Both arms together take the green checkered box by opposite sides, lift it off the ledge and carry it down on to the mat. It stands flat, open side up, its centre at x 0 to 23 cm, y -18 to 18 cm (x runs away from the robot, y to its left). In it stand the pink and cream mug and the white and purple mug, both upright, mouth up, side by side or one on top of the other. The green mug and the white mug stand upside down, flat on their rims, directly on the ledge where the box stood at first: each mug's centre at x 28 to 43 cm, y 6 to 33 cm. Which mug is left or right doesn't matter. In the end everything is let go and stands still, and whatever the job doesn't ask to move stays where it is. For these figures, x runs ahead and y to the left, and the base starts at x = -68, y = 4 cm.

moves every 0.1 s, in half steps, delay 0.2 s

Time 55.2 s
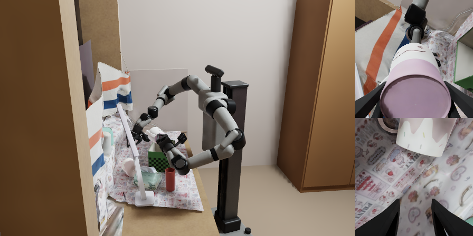C520 R429702670463588471441453434038e486642764 L477668629460490591540588527066e568649584

R512530508475506468500
R509528510475506468500
R508524507475508470500
R508522507477508470500
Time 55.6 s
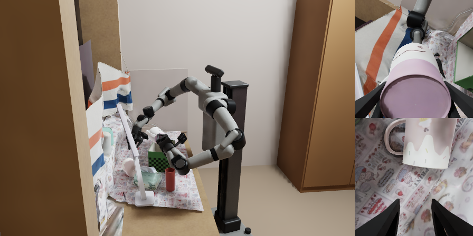C520 R431706670481588455429456444038e488646767 L477668629460490591540588527066e568649584

R506522506475506470500
R504520506475506470500
R502518505475508470500
R506518502475508468500
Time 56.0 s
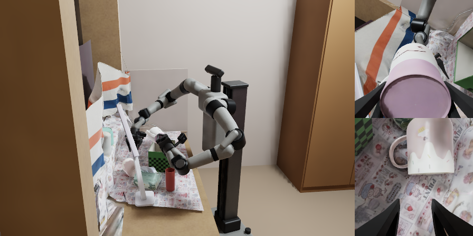C520 R433709670497581441419464454038e489650769 L477668629460490591540588527066e568649584

R506514500474506467500
R507514498473506469500
R505514498473506469500
R505514498473506469500
